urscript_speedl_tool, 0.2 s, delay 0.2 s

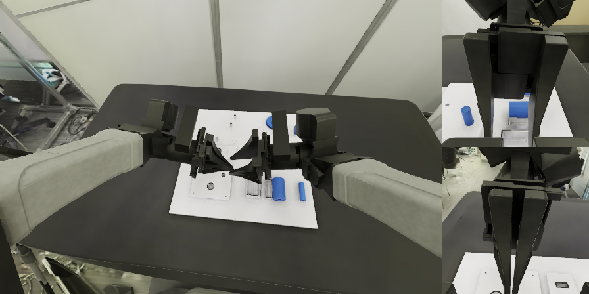R 16 417 211, -97 21 10, 9 -7 99, 38. L 1 420 207, 97 24 -11, -11 -1 -99, 1. Camera 515, -4 84 54, 100 4 0

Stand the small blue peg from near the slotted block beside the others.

speedl(in_tool([0.004, 0.000, -0.001, -0.01, 0.00, -0.01]), a=5) # right
rq_move(132) # right
speedl(in_tool([0.000, 0.000, 0.000, 0.00, 0.00, 0.00]), a=5) # left
rq_move(255) # left
